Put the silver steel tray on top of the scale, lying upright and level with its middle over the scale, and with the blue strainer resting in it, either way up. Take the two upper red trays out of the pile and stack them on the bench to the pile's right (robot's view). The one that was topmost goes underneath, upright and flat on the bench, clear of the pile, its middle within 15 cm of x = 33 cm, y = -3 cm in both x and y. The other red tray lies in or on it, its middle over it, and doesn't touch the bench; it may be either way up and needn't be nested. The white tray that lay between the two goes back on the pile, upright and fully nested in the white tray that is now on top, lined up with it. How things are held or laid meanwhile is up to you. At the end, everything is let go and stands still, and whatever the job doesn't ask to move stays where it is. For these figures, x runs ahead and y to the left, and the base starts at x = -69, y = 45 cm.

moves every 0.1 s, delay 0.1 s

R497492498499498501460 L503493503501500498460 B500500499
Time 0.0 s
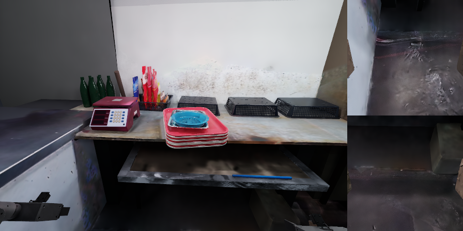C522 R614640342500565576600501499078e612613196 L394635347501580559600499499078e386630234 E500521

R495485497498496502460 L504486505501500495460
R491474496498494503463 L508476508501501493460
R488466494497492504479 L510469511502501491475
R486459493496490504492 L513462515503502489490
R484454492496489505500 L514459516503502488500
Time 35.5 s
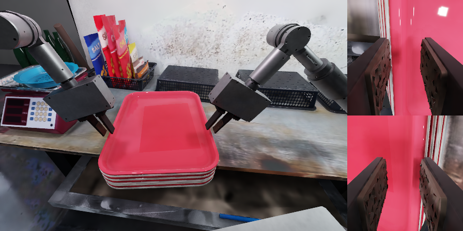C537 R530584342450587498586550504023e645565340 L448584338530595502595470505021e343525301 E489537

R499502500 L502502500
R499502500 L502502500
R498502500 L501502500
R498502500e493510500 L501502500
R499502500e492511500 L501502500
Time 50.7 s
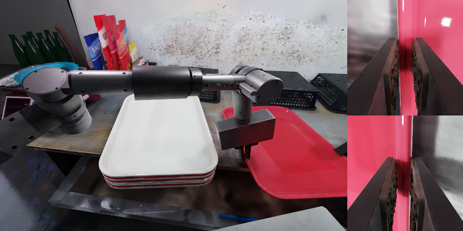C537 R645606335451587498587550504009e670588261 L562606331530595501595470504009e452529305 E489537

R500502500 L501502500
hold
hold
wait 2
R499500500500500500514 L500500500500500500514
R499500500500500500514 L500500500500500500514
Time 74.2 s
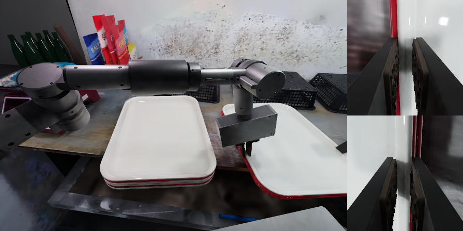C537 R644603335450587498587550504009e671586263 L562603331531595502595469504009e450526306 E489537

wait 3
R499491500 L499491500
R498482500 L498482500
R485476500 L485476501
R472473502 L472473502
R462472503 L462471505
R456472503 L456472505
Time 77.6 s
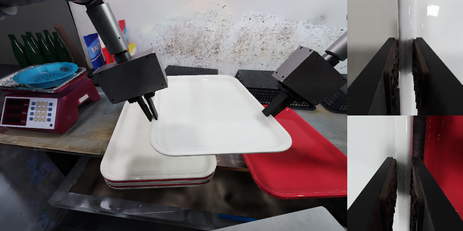C537 R568568339450586497586550503009e674553312 L485568335530595501595470505009e375510314 E489537

R489505501 L490506501
R488506501 L488506501
R488505501 L488506501
R490504501 L490505501
R490505501 L489505501
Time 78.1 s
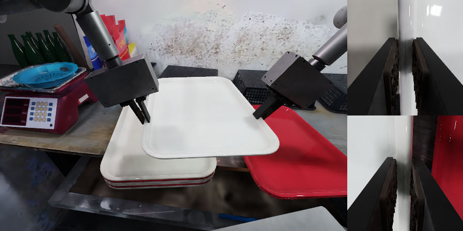C537 R562570340450587497587550504009e671553316 L480570336530595501595470504009e370512313 E489537

R488506501 L488506501
R488506501 L488507500
R490505501 L489506500
R489505501 L489505501
R488505501 L488506501
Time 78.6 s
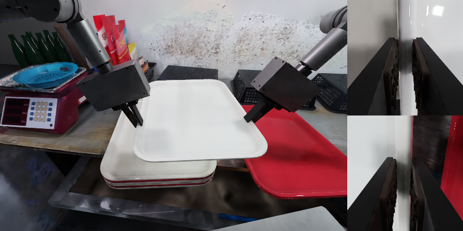C537 R556573340450587497586550504009e668555321 L474574336530595502595470504009e364514311 E489537

R488505501 L488507501
R490505501 L490505501
R490505501 L489505501
R488506501 L488507501
R488506501 L488507501
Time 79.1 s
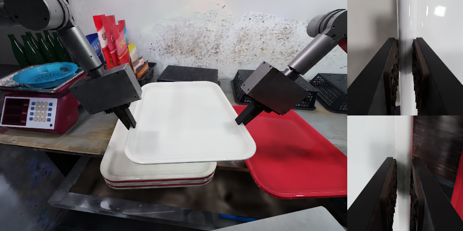C537 R551576341450587497587550504009e664557325 L468576336530595502595470504009e359516309 E489537

R490505501 L489505501
R490505501 L489505500
R488506501 L488506500
R487506501 L487507501
R490505501 L489506501
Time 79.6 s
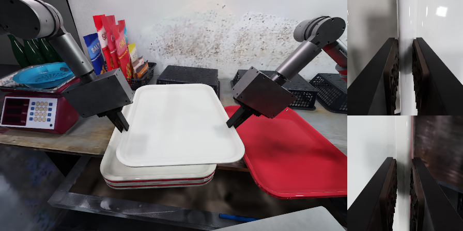C537 R544580341450587497587550504009e659560330 L461580337530595502595470504009e353518306 E489537

R490505501 L490506501
R488505501 L488506501
R488506501 L487506501
R490505501 L490505500
R490505501 L490506500
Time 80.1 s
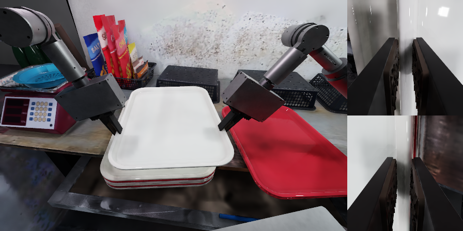C537 R538583341450587497587550504009e654563334 L456583337530595501595470504009e349520303 E489537

R490506501 L489507501
R490506501 L490507501
R491505501 L491505501
R494503501 L493504500
R495504501e492509503 L495505500
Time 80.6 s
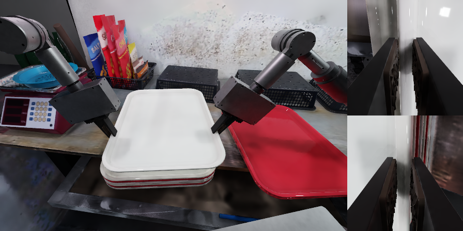C537 R534586341450587497587550504009e650565337 L451586337530595501595470504009e345522301 E489537

R495506501e492510502 L496506500
R496506500 L495506500
R497505501 L496506501
R497505501 L497505501
R497504500 L497504500
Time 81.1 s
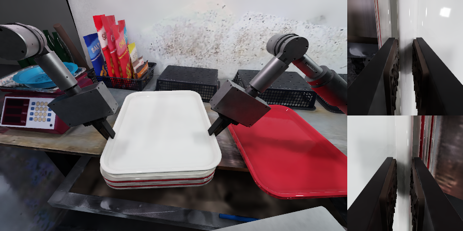C537 R532589342450587497587550504009e647568337 L449589338530595501595470504009e343523300 E489537

R497504500 L497504500
R498504501 L497504500
R499502501e495507500 L498502500
R499502501e495508500 L499502500
R500503500 L500503500
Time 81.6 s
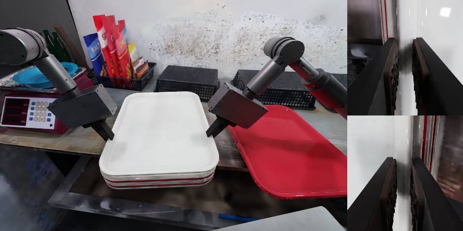C537 R530591342450587498587550504009e646570337 L448591338530595501595470504009e342523299 E489537

R500503500 L500504500
R500502501 L500503500
R500502501 L500502500
R500502501 L500502500
R500502501 L499503500
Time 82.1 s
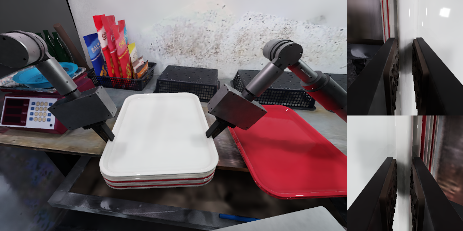C537 R530592342450587497587550504009e646572337 L448592338530595501595470504009e342524299 E489537

R500502501 L499503500
R500502501 L500502500
R500502501 L500502500
R500502500 L500503500
R500502500 L500503500
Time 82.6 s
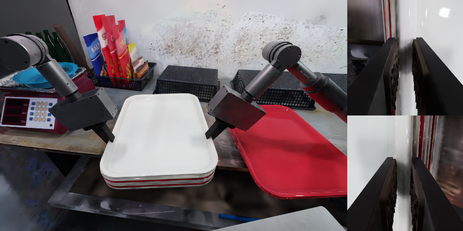C537 R530593342450587498586550504009e646572336 L448593338531595502595469504009e342524299 E489537

hold
R501501501 L500501500
R501502501 L500502500
hold
hold
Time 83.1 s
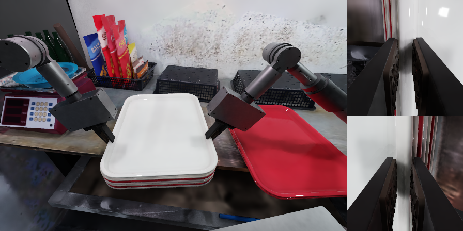C537 R530594342450586498586550504009e647572336 L448594338531595502595469504009e342525299 E489537

hold
hold
R500500500500500500514 L500500500500500500514
R500500500500500500514 L500500500500500500514
R500500500500501500505 L500500500500500500505
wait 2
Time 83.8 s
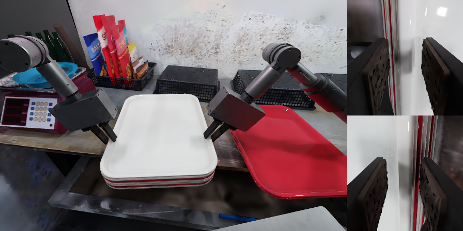C537 R530594342450586498586550504023e647572336 L448594338531595502595469504023e342524299 E489537

hold
R501493500 L498493500
R503487500 L497487500
R504478500 L496478500
R505471500 L494470500
R505472500 L495472500
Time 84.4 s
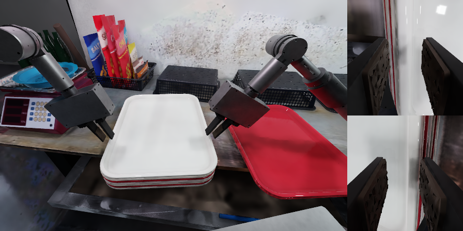C537 R531585341450586497586550504023e645570338 L446586337531595501595469504023e341522298 E489537

R505476500 L496476500
R502487501e493499505 L498487500
R500497500e494504502 L500497500
hold
hold
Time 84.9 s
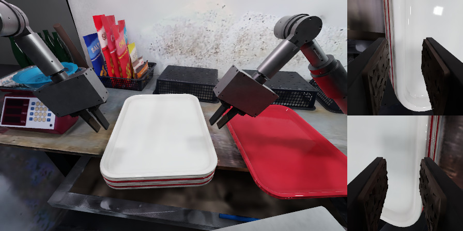C537 R533579342450586498586550504023e644567340 L445579337531595502595469504023e341520297 E489537

hold
hold
hold
hold
hold
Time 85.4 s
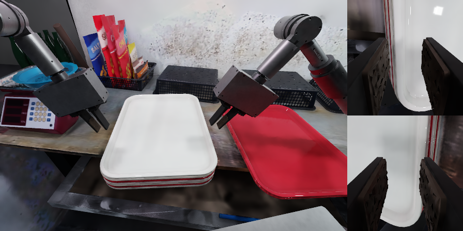C537 R533579342450586498586550504023e644567340 L445579337531595502595469504023e341520297 E489537

hold
hold
hold
hold
hold
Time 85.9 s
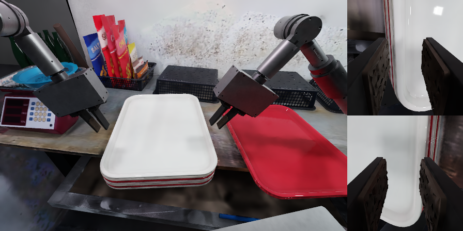C537 R533579342450586498586550504023e644567340 L445579337531595502595469504023e341520297 E489537

hold
hold
hold
hold
hold
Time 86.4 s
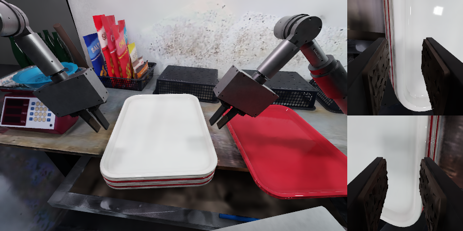C537 R533579342450586498586550504023e644567340 L445579337531595502595469504023e341520297 E489537

done
